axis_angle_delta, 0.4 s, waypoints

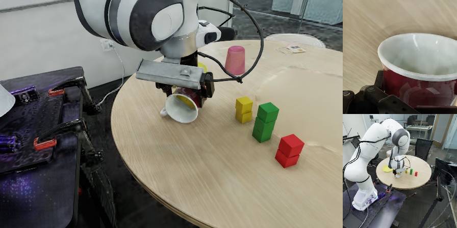R 466 -41 40, 9 16 -98, -75 66 4, 87. Camera 306 -496 375, 20 77 -61, 95 -31 -9

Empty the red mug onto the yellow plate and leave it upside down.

position: 0.2 -0.6 0.4; rotation: -0.75 0.66 0.02 22.6; gripper: 8.8
